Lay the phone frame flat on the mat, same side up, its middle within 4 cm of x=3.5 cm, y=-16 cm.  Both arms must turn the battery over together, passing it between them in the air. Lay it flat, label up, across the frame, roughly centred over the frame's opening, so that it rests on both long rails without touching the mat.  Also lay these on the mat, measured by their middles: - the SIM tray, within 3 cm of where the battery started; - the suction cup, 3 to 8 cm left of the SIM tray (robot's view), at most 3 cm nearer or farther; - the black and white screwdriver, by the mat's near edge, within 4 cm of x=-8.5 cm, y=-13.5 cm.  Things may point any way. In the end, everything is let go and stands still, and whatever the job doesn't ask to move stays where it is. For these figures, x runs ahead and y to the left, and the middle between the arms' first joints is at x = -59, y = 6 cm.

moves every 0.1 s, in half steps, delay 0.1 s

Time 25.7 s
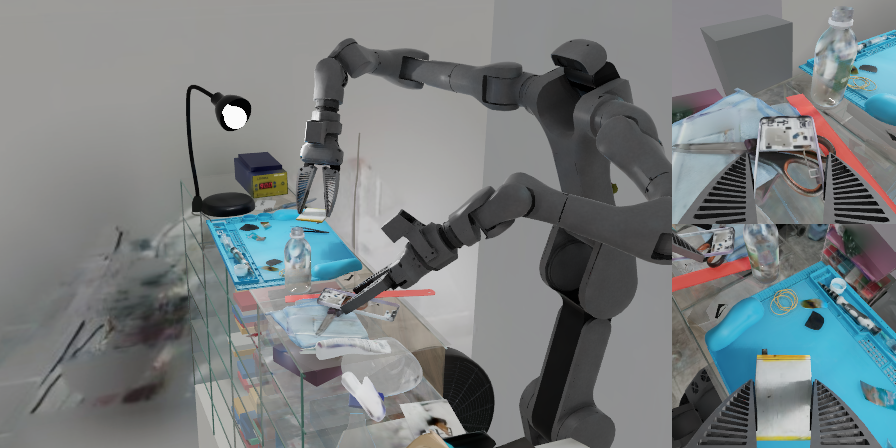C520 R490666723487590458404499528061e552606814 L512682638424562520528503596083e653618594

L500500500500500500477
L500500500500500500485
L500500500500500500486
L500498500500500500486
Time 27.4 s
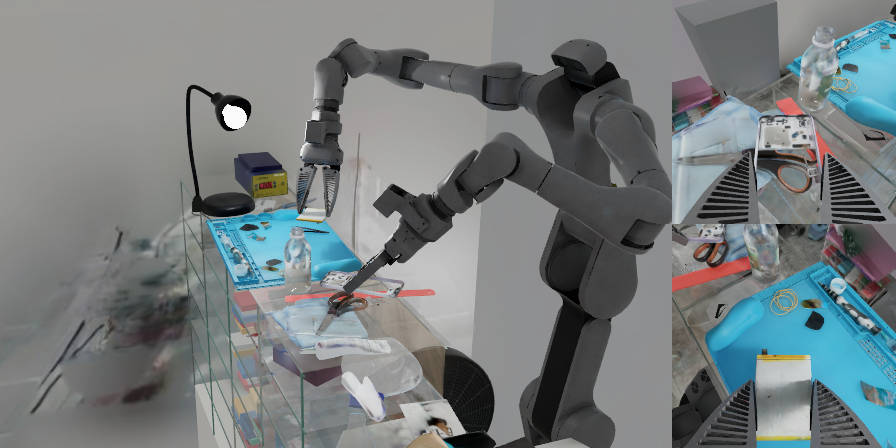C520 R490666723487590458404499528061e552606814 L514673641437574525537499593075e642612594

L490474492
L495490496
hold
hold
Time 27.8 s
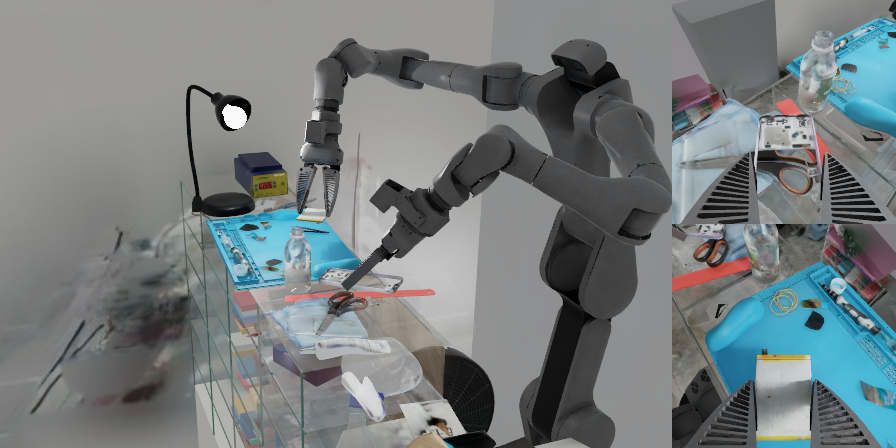C520 R490666723487590458404499528061e552606814 L513670640437573525537500593075e640609593

R503498503500502500490 L505498515502506501490
R506496507500504500490 L509496527502512501490
R512492513500508500490 L512494541499522502490
R514490518498510499490 L515490555499530502490e499468497
R517490524498512499490 L514488563499532502490e490466498
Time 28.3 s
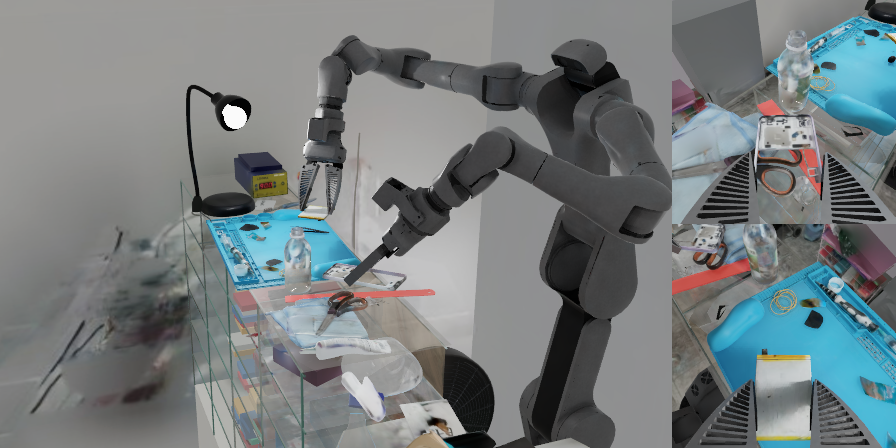C520 R491664725485589458405499531061e553605815 L516671648441573533548498588075e640607593

R518490526500514500490 L505476560498532506490
R514496520500510500490 L501480548499524504490
R511498517500508500490e516486519 L494488554501520503490
R512494518500508500490e518482520 L486494565501520503490
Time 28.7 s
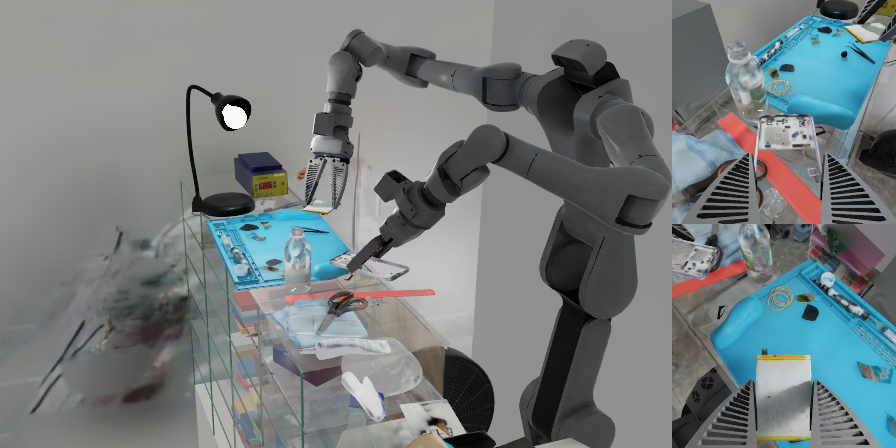C520 R495663729483589458408500538061e556605819 L519669659448573544564499577075e636603593

R501470513498510506490 L484496575499520502490
R501480509499506504490 L486494546499512502490
R502490511499506502490 L481496544499510502490
R505490510499506502490 L473502554499510502490
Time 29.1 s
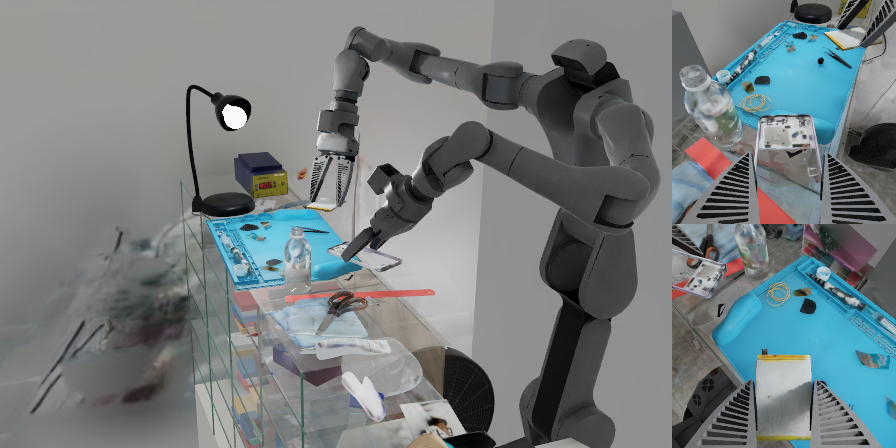C520 R497661731480589459410500543061e559603822 L517669670453573550572499569075e628604595

R506490513499506502490 L468500571501512503490
R505492508 L478500545500506500490
R503492508500504500490 L475500544500506500490e459490518
R504492506 L467504552500508500490e449488526
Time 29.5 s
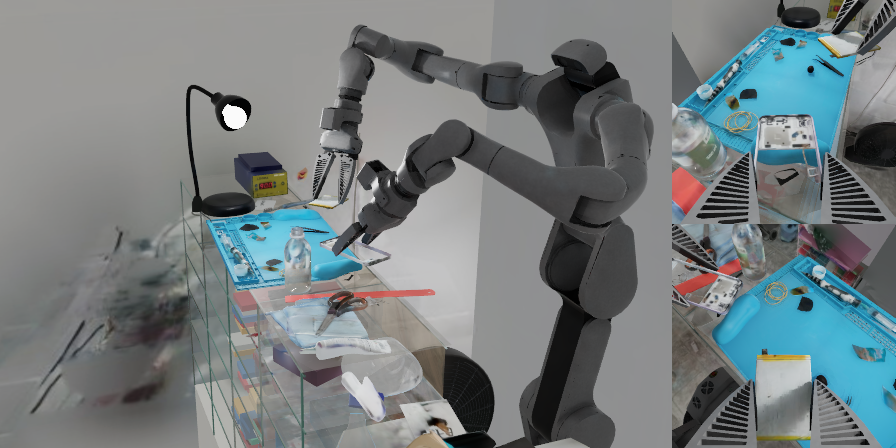C520 R498660733478589459411500546061e561602824 L512671681456573553576499565075e618605600

R502490507499504502490 L457496567501510503490
R502494505 L471494542499506504490
R499496504 L469500542499504502490
L457506546499504502490
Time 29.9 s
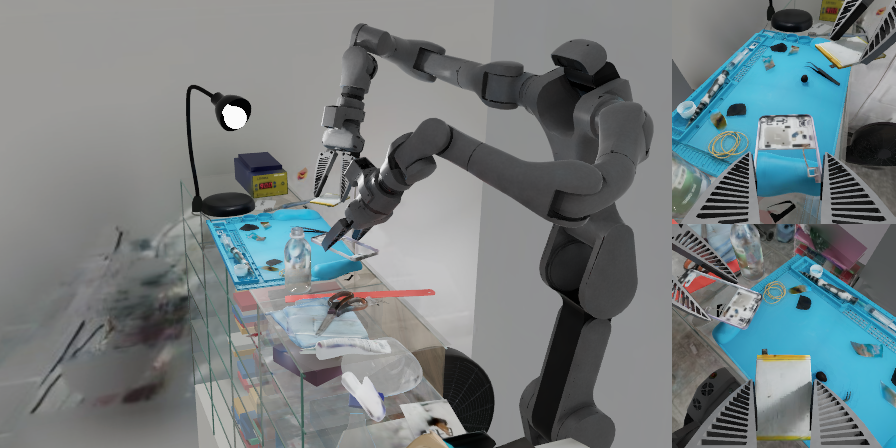C520 R499659734477588459412499548061e562602824 L506671690458572555579499561075e610604604

L450506558499506502490
Re505488504 L468500539
Re505486504 L462500537
R490478494 L449506538500502500490
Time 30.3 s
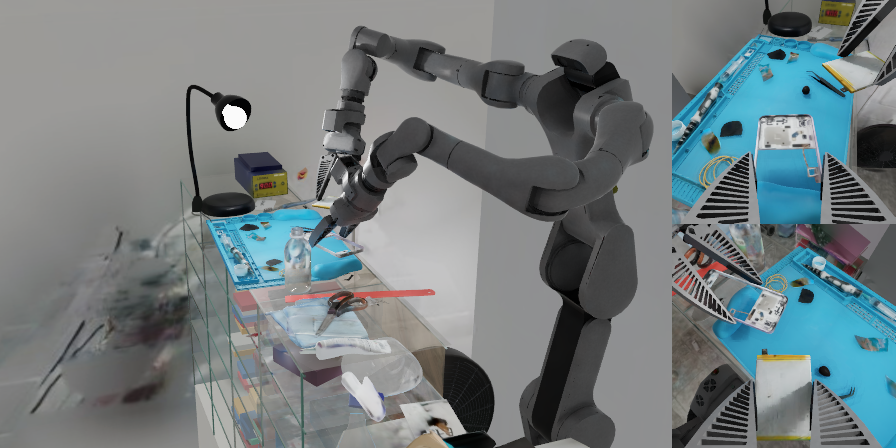C520 R499660735478589460412500548061e562601825 L499672698459572556580499559075e602604611

L442508551
R504508500 L461500534501504503490
R503506499 L462502532
L445508532
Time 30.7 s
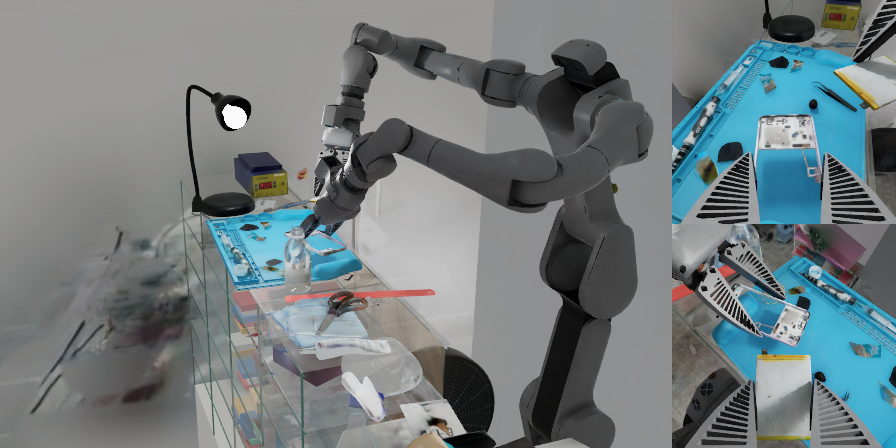C520 R499659734477588459412499548061e562600825 L490674705460572557581499558075e594602620

L437508542
L460502532
L460504532
L447512533
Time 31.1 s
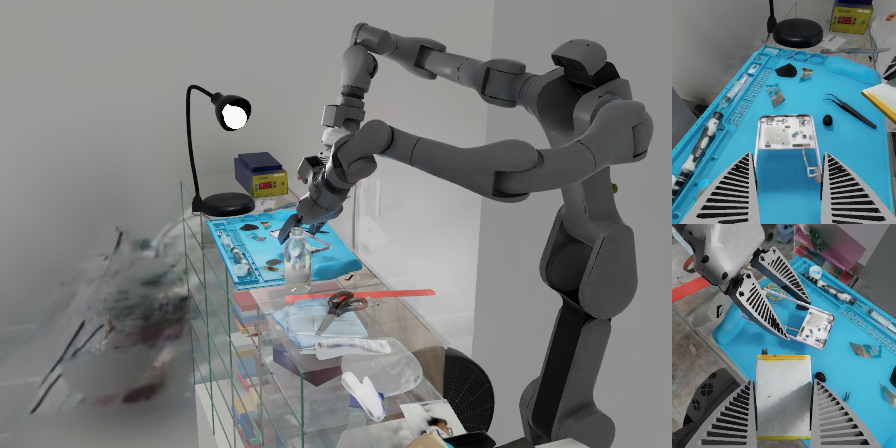C520 R499658734477588459412499548061e563600825 L480676711460572557581499558075e587601630

Re505488504 L448508536
Re505488504 L466518528
R489478496 L478532519
R501494498495502496490 L489532511
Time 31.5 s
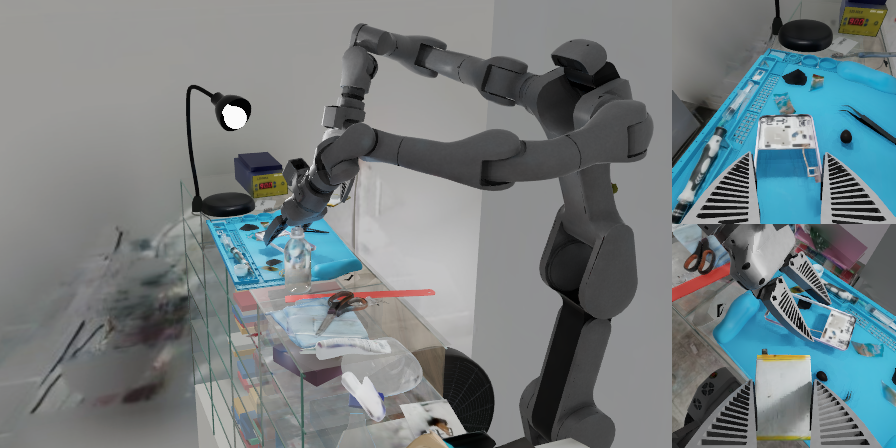C520 R498657733476588459412499548061e563599825 L471680716460572557581499558075e582599642

R513506499492504486490 L500524506
R516498491486506480490 L502516501
R520494486482506474490 L500514500
R524492483479508471490 L497510497
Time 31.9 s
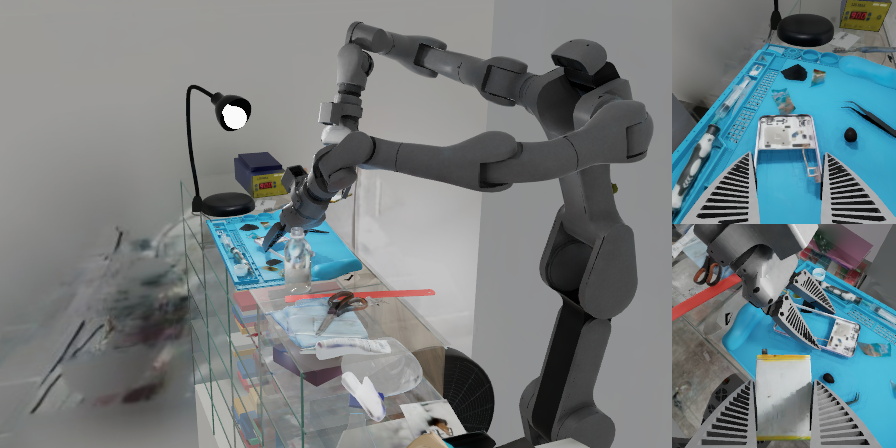C520 R501656732485586452415513550061e563599825 L471683717460572557582499558075e581601645

R525492484478508468490 L497508497
R525492484478508468490 L498506499498502499514
R523494485478508468490 L500504500498502499512
R523494485476510467490 L497500501499502502510e500504500
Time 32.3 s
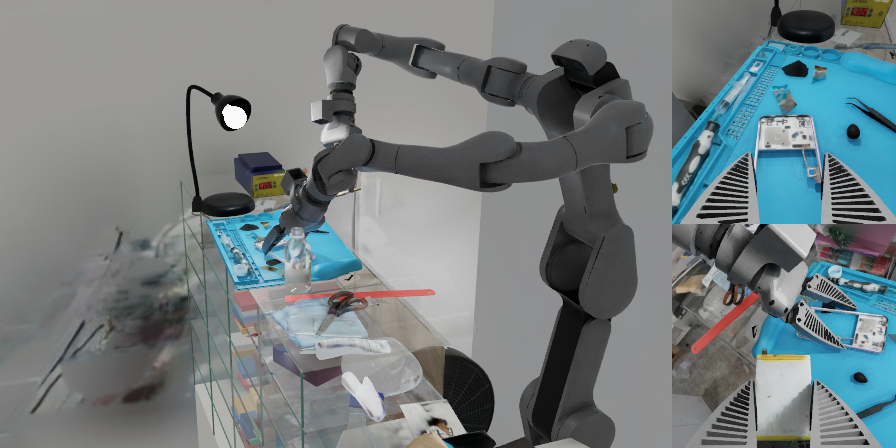C520 R505654729498580441422536551061e562600825 L471684717461572557582499557081e581601645

R524492483476510467490
R520494482478508468490e502498501 L506484500
R518494481478508468490e501498498 L508462495
R507472477477508476490 L522446481506498502500
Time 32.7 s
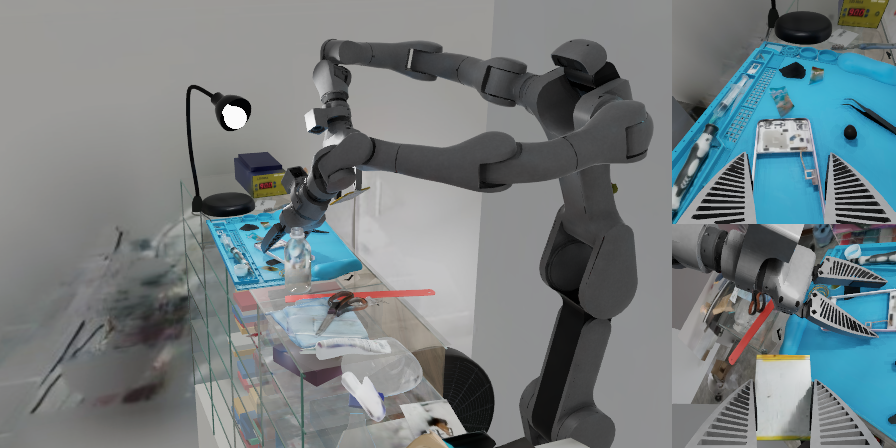C520 R510652725513567427438563546061e562602824 L472681717461572557583499556086e582601641

R508482479481508478490 L536446469510496506500
R509498487486506480490 L538464463509496504500
R508502486488506480490 L544478459513498505506
R508500484486506480490 L551476457518498509506
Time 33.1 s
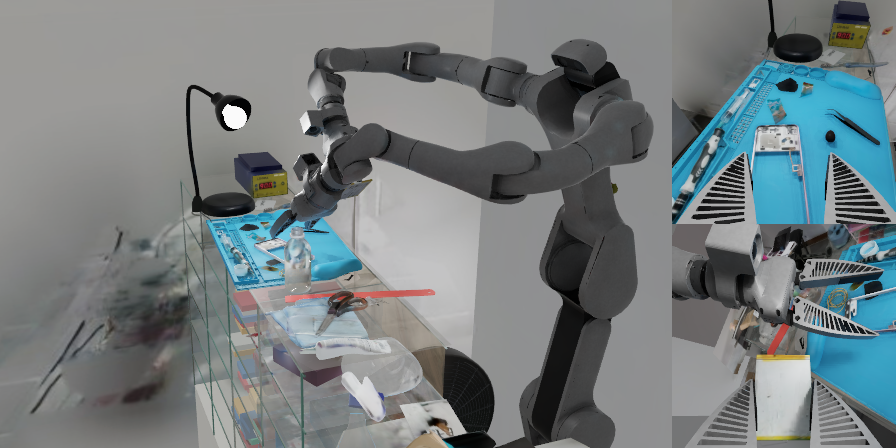C520 R511649721518555418450576540061e562603824 L480671713458565563582498557088e590604626

R508500484486506480490 L556482449518496509500
R505502491492504486490 L538494463511496504500
R504504491491504486490 L537490465513498505500e556544455
R504500484488504480490e495492496 L546476464518498509500e571550448
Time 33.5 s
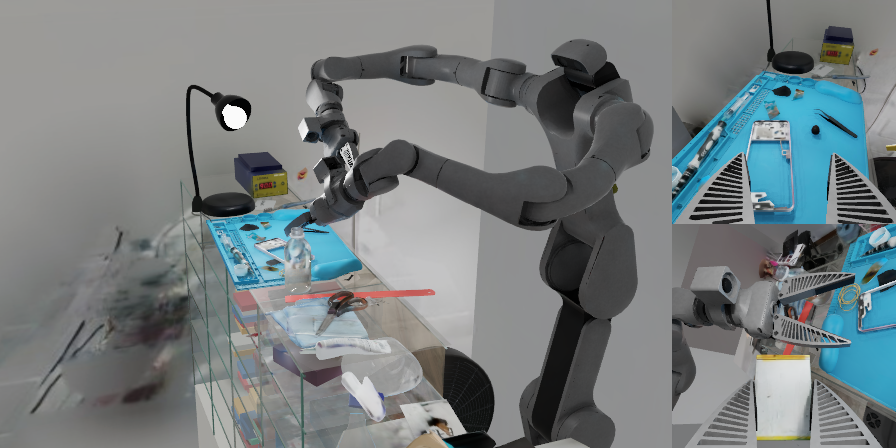C520 R512648718521546414460585535061e561605823 L488665706453555569581496558091e602612612

R505502482487506478490e496492494 L557486453519496507500
R493482484490504492490 L538496468511498504500
R496490488491504490490 L536492467512498507508
R500496483488506482490 L548476465518498509508
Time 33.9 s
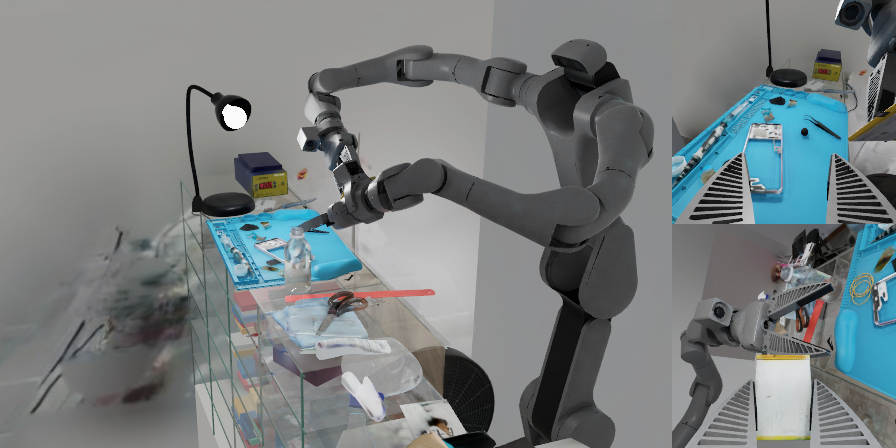C520 R513647714524536410470591528061e560605822 L497661700450545574581494558094e616619604

R503502482486506480490 L558480456519496507500
R501506492492504486490 L538494468511498504500
R502506490492504486490 L538494468513498505500
R501502485489506483490e497494497 L548476465518498509500
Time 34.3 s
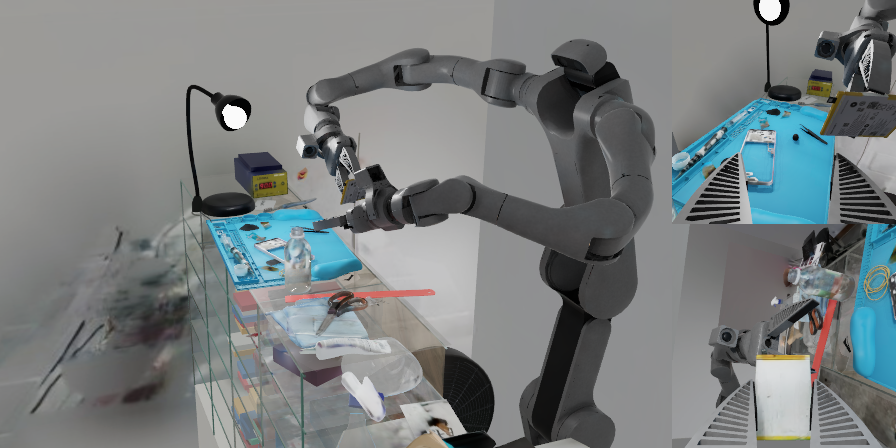C520 R513645710524525406482596521061e559607821 L506657694447534578581492559098e629622598

R500504483488506480490e496496494 L558478456520498510500
R494490487493504491490 L539494470511498504500e557514492
R498496484489506485490 L539492472517496506506e559520497
R501502481485508477490 L549482474525498512506
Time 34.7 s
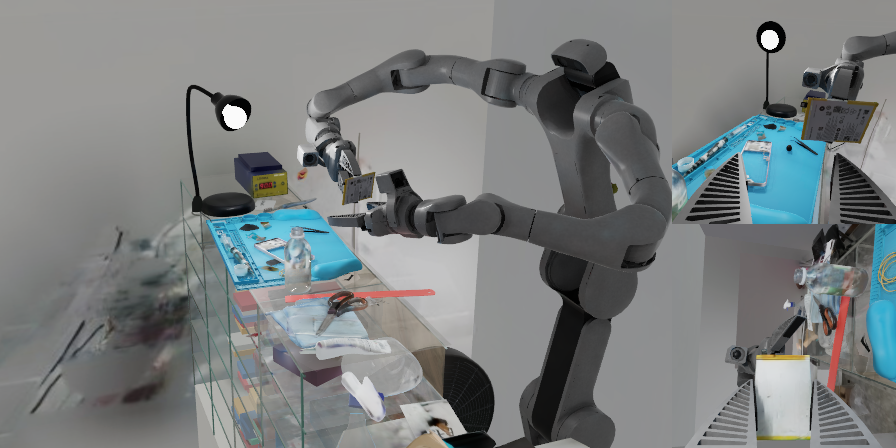C520 R514644706524515404492599514061e558608819 L513651688444522580580490559099e641623596

R501510485490506481490 L541496477521498508500
R502508484489506479490 L530496484522496509500
R501500475483508472490 L526482489529496513500
R503506471482508469490 L524486492533496515500
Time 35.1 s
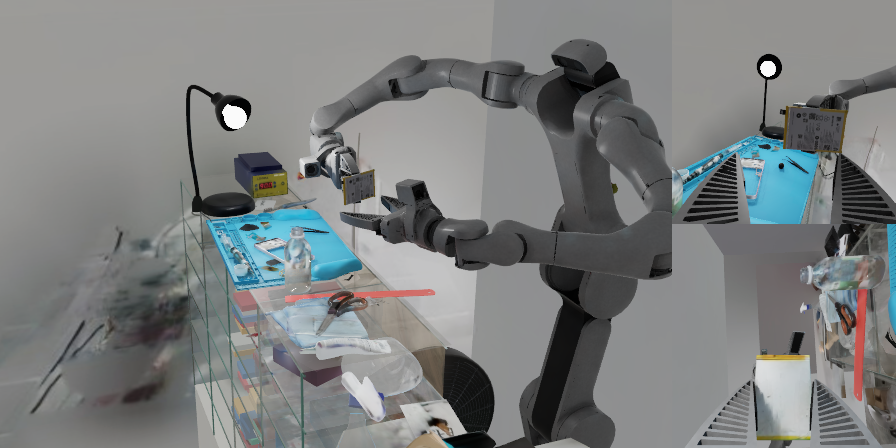C520 R514642700520498402511599500061e557612818 L521647684441500581580486558103e650629597

R503508475484508475490 L519488495531496514500
R504510484490506481490 L513490499522498510500
R502508488493504484490 L510492497516498508500
R500506489492504486490 L510488497516498508500
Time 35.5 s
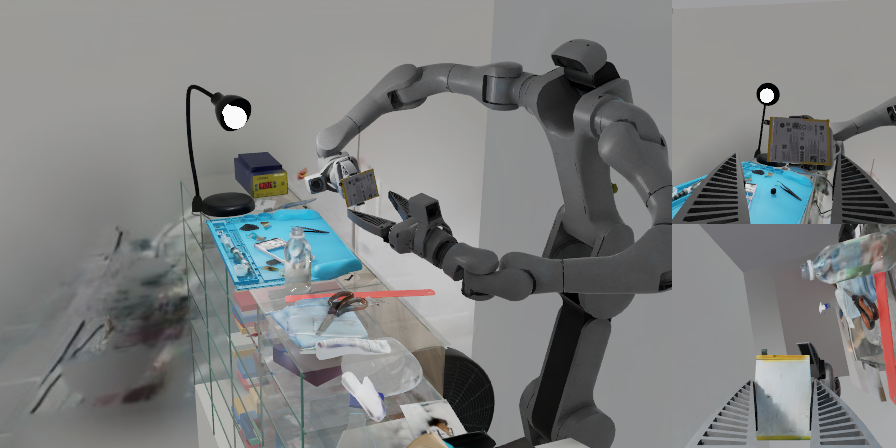C520 R515642696515486402524596490061e557616816 L524645684441483579580482557103e653636599

R502508490494504487490 L509492499514498508500
R503510493495504490490 L507494498512500507500
R501510496497502492490 L507496498509500504500
R500508496497502492490 L505494498509498504500
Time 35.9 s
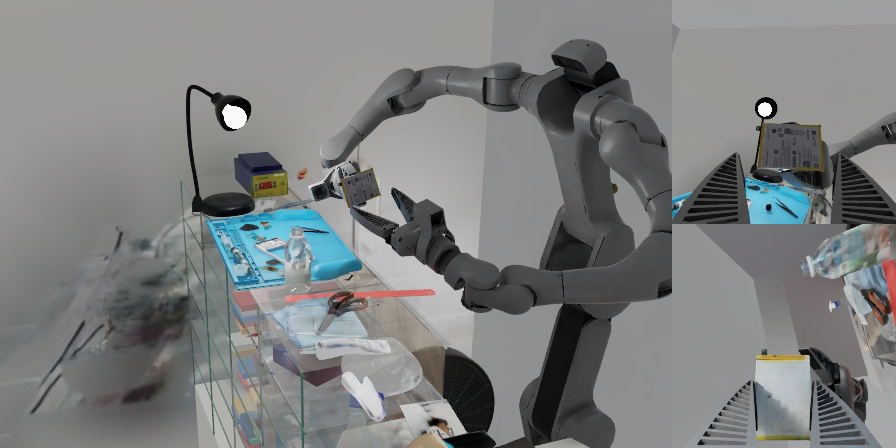C520 R515641693512478403531593483061e556618815 L525643684441473576581481556103e653641602

R498506495497502492490 L506494500509498505500e507528516
R500506496498504493490 L506494500509498505500e506530517
R499508497500502496490e507508505 L504500500505500504500
R501512503e507506505 L504502500
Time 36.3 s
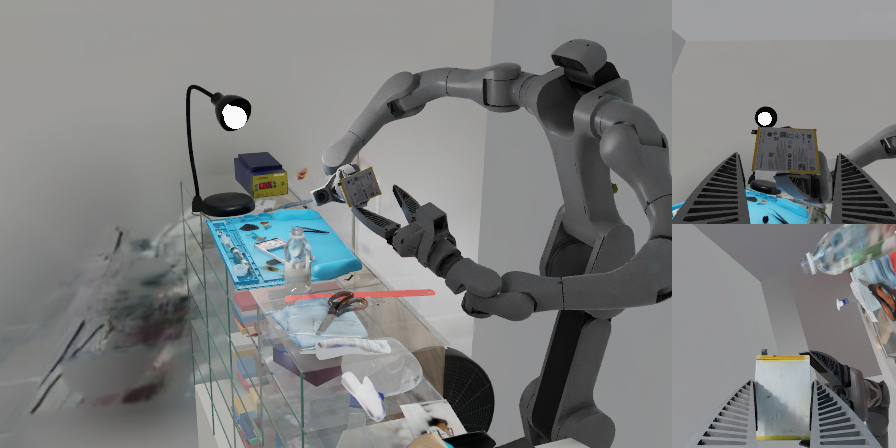C520 R515640691509473404536591478061e556620814 L526641683441467574581479555103e654645604

R502518507
R502516505
R502512505
R502512505
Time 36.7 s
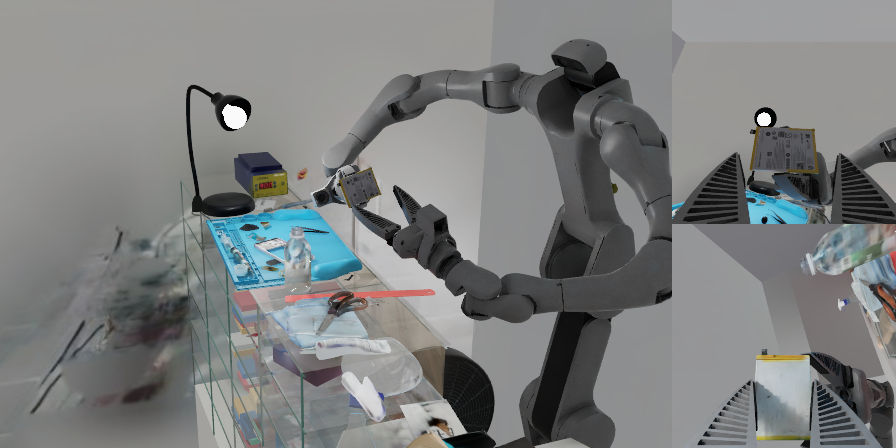C520 R515641691509473404537590478061e556621814 L526642683441466574581479555103e654645605

R501504503
hold
hold
hold
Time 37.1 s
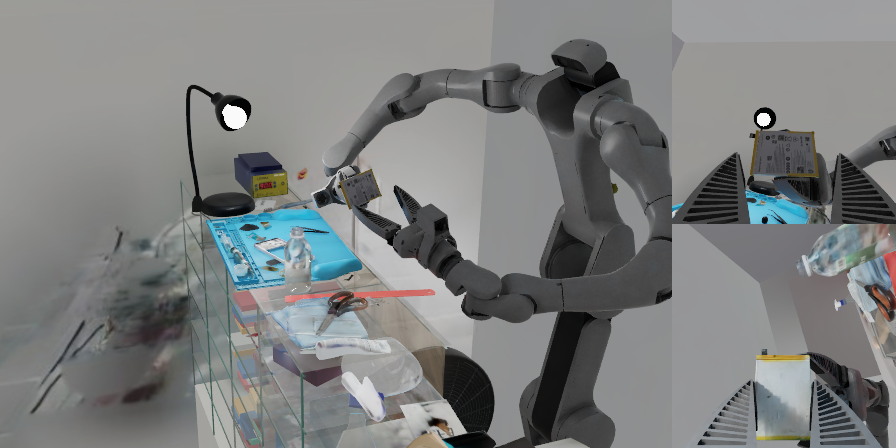C520 R515642692509474404536591479061e556621814 L526642683442466574581480555103e654646605

hold
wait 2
L484496513499498502500
L474490522498498506500
L479488520
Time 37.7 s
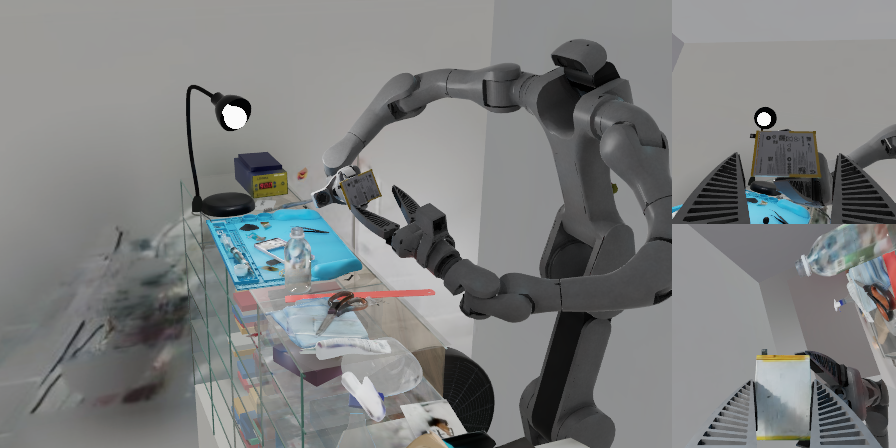C520 R515642692509475404536591479061e556621815 L525642685442466574581481556103e653646605

L482488514500498504500
L483492517
L485492516
L489494511
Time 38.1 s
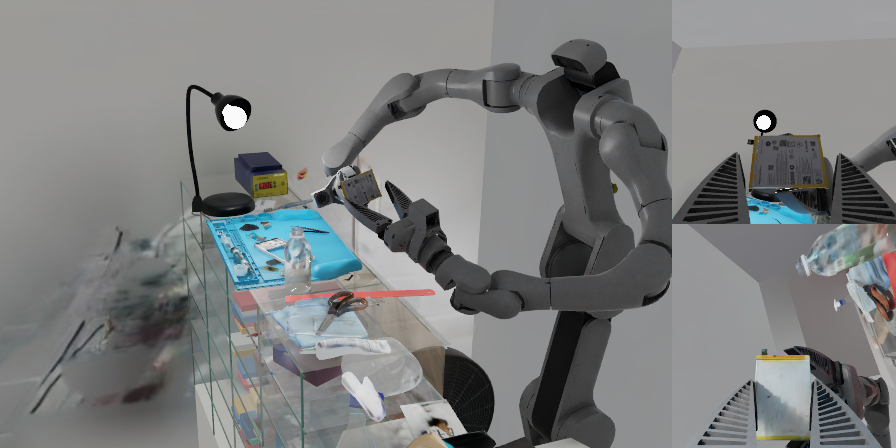C520 R515642692509475404536591480061e556621815 L521640688442465573581483556103e650649607

L491496512
L491498512
L491498512
L491496512
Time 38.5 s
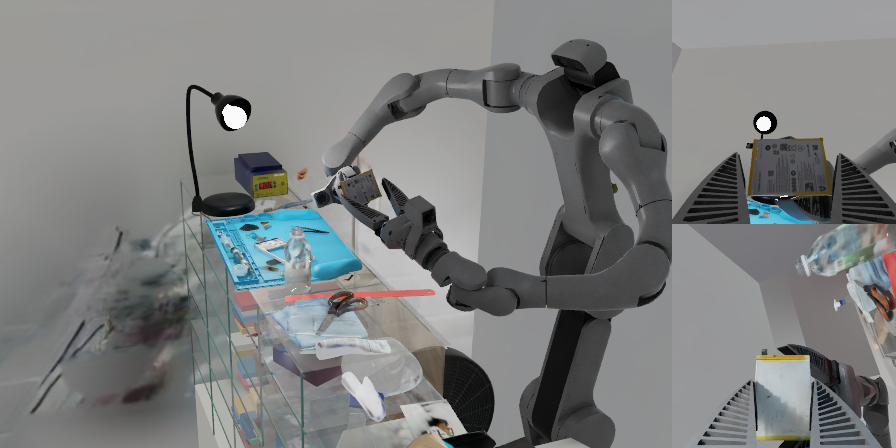C520 R515642692509475404536591480061e556621815 L520639690442465573581484556103e648649607

L491496512
L494498510
L497500507500500500473
L499502504500500500473
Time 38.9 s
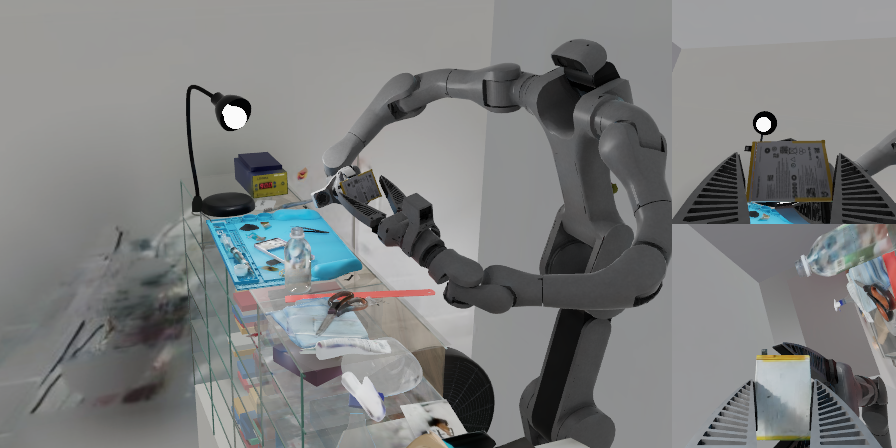C520 R515642692509475404536591479061e556621815 L519638691442465573581484556095e647650608

L499502502500500500489
L498502499500500500490
L498502499500500500490
L497500501500500500490
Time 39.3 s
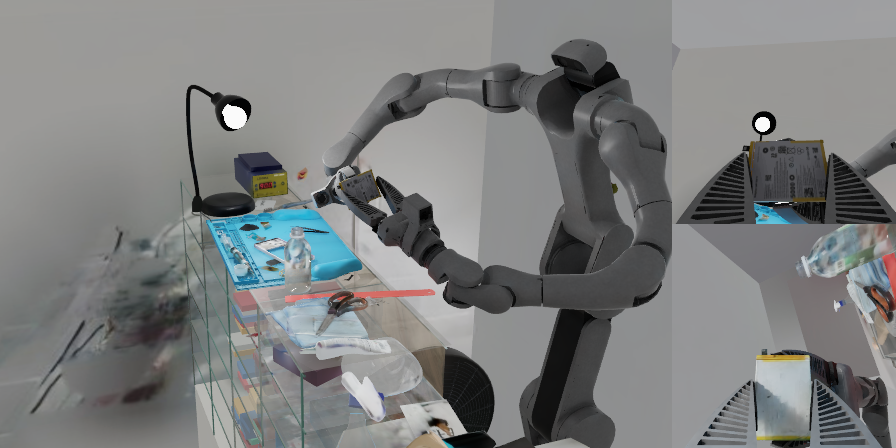C520 R515642692509475404536591479061e556621815 L519638692442464573581484556087e647650608

hold
hold
hold
L500502500
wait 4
R500500500501500498520 L500500500
R500500500501500498520
R500498500500500500515
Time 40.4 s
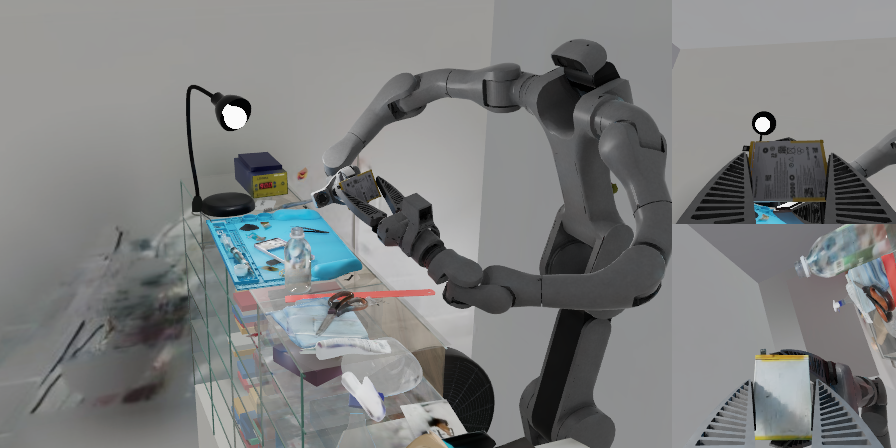C520 R515642692509475404536591480071e556620815 L519638692442464573581484556086e647650608

R497496501 L500500500
R491504518505502504500 L503498493
R484510535510502508500 L508494486
R477518553518504514500 L505494487497500497490
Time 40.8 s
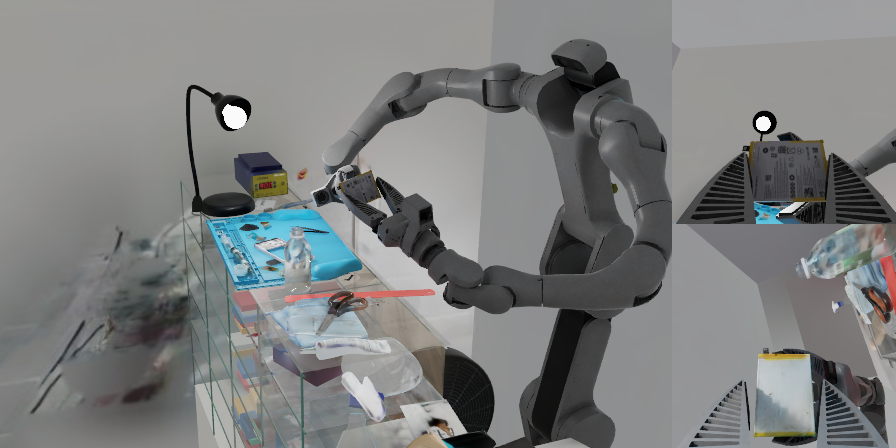C520 R514643694509477403535592481079e557620816 L519638691442465573581484557086e647649608

R469522563523504518500 L498500493493500495490
R475512548516504515500 L494502498495500496490
R466508538520504516500 L486506503491502495490
R456512541526504521500 L477512508484502492490
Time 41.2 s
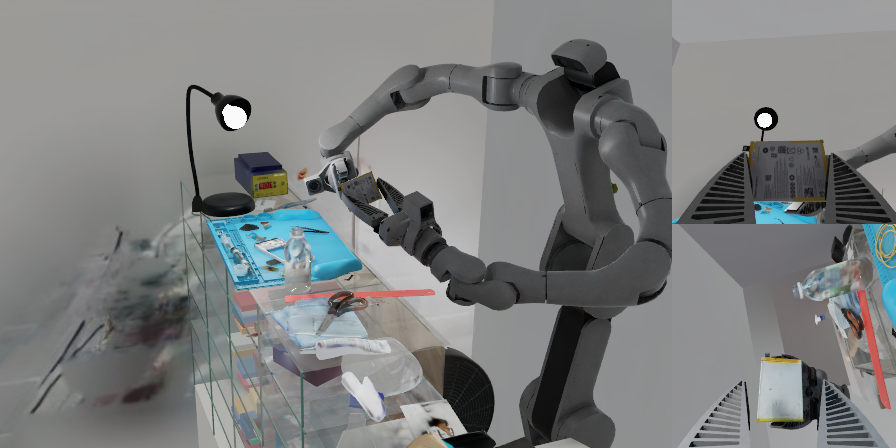C520 R509646704509491401525597493079e560616820 L518639690441469575581484557086e648646606

R445506543529506524500 L469518514478502490490
R446506541530506527500 L466520517476502489490
R446504539530506527500 L466520517475504488490
R444502539531506525500 L466520515473504487490
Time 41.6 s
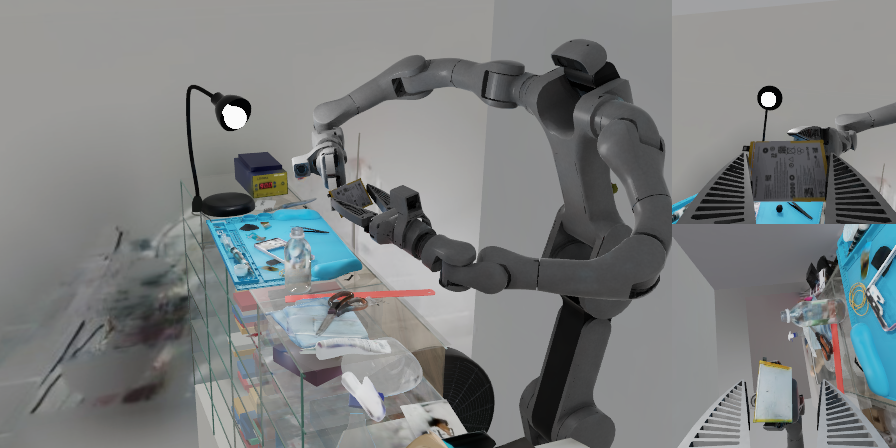C520 R499649712504516401507598516079e561610822 L512644693441488579580486558086e642640603

R444500539531506525500 L465518514473502487490
R445500537529506526500 L464516516475502488490
R445502537529504526500 L464516516475502488490
R443502536530504527500 L464516516475504488490
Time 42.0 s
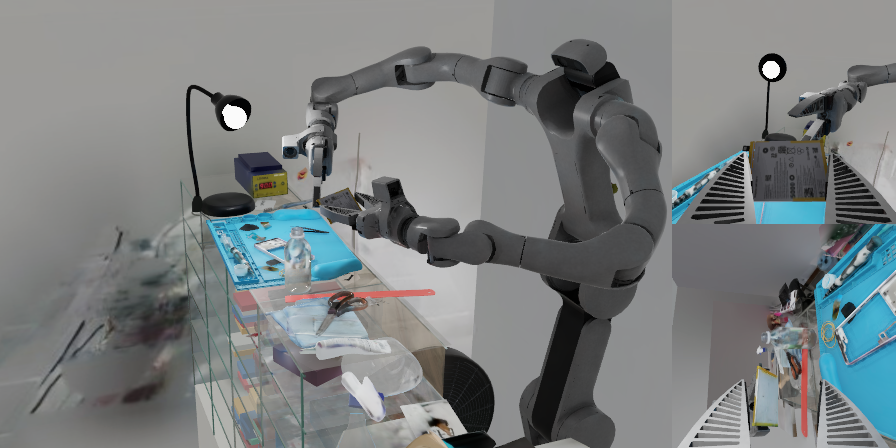C520 R489651720497537407492593537079e562605823 L505650697441508581580489559086e634634601

R440504535530506527500 L464516516475504488490
R438504534530506529500 L462512515475502488490e441474509
R438510532530506527533 L462512515475502488490e439472515
R438514528530506527533 L463514518475502488490
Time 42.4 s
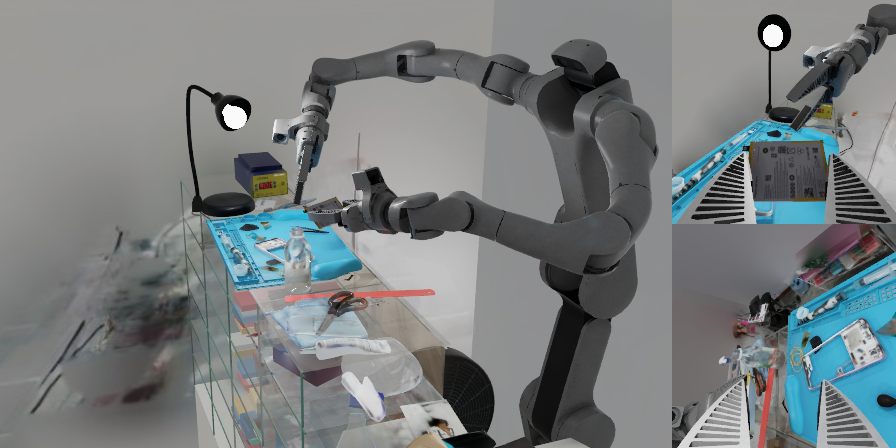C520 R479653726488553416480582554086e562601823 L499655699444526579580492559086e625629602

R438520523530506527518 L465514519475504488490
R437522519529504526500 L461510517475504488490
R436526516529504526500 L461510517476502489490
R437530514530506527500 L462508520476502489490
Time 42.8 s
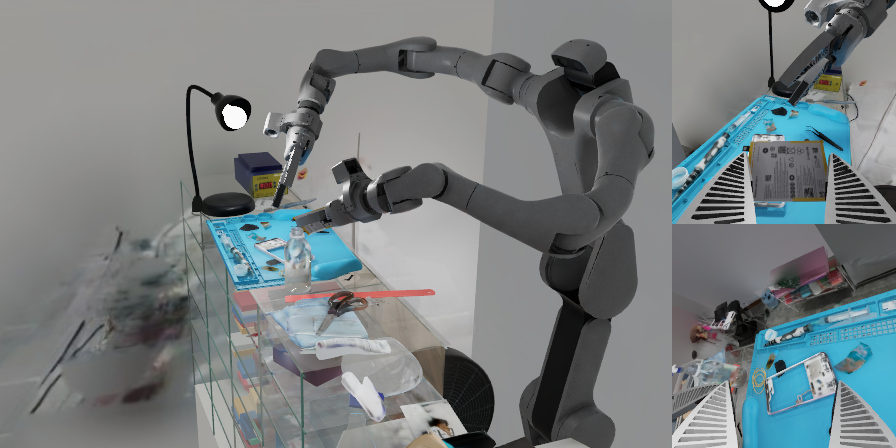C520 R466659732473568431469561573111e561599823 L491661703450547573580495559086e609619608

R437530514530506527500 L464512521475504488490
R439532515530504527500 L462510520475504488490
R439536515531504525500 L457516522476504489490
R441538514529504524500 L454526525476502489490
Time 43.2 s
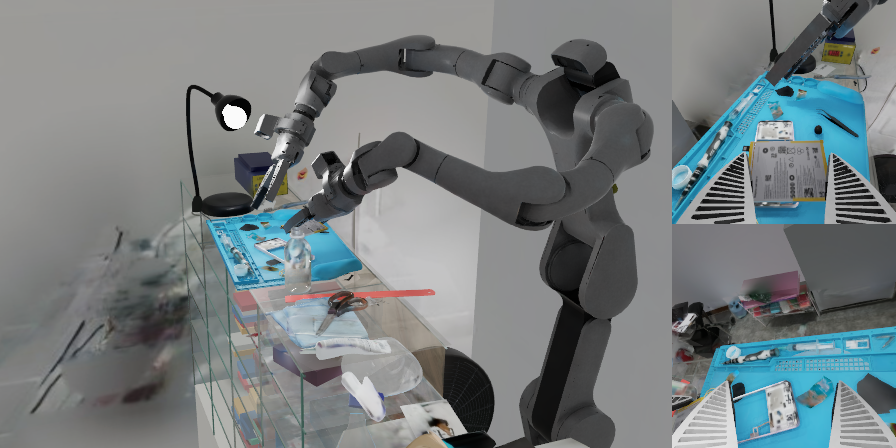C520 R455664735459574446463540584111e559598821 L485667705456562565581498558086e597610616

R465528508518502514500 L471512519487502495490
R472528506512502509500 L483504517494502498490
R465530512512502509500 L484516509496500499490
R465534512510504506500 L484516513496502499490
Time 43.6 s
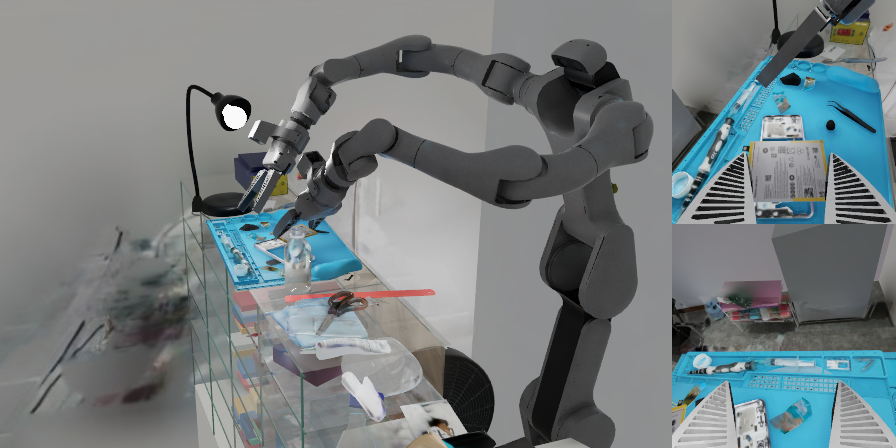C520 R447669736451575456461526588111e557598819 L480671708459569559582499558086e589604626

R470528510509502505500 L489512513496502499490
R477524508507502505500 L490506509
R483520506505502504500 L493504508498500499490
R484518507 L493506506
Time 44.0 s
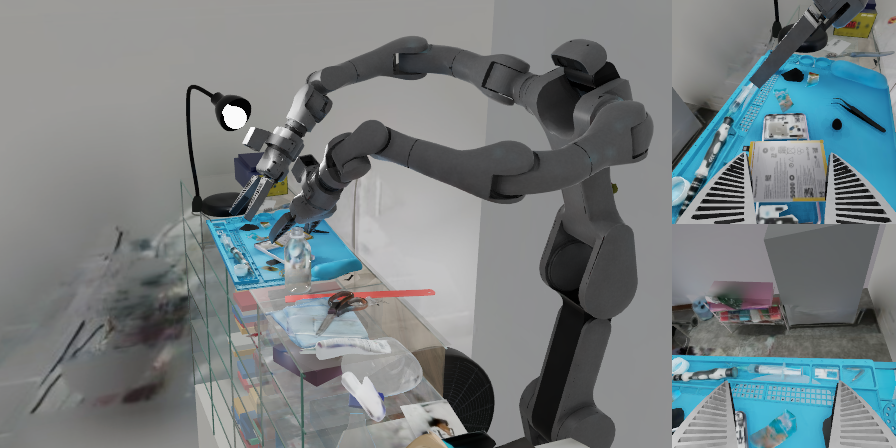C520 R442673737447575460461520590111e555598817 L477674709460571557582500558086e586602631

R486516508 L495504507499502497490
R487514506504500501500 L496504505
R490512505 L495500507
R490512503 L496502505
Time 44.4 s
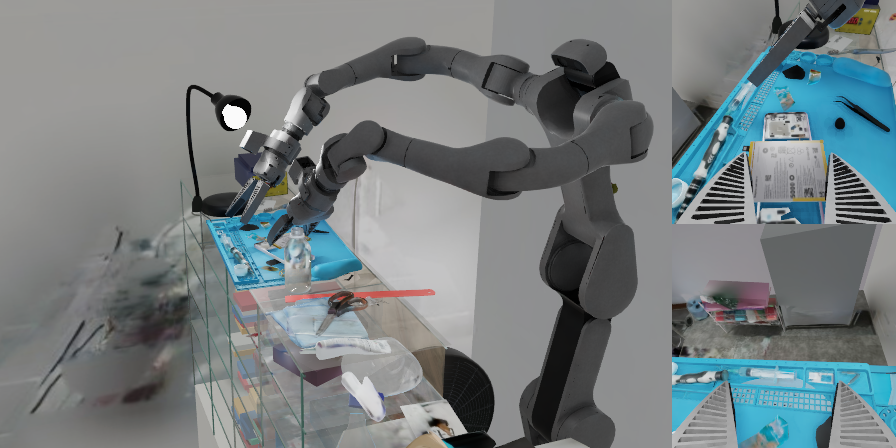C520 R440675738446575462461517590111e554599815 L476676710461572557582499557086e585601634

R490512505501500503500 L496504505498500499490
R490512503 L499502504
R495510502e497494497 L500498504
R499506502e499492497
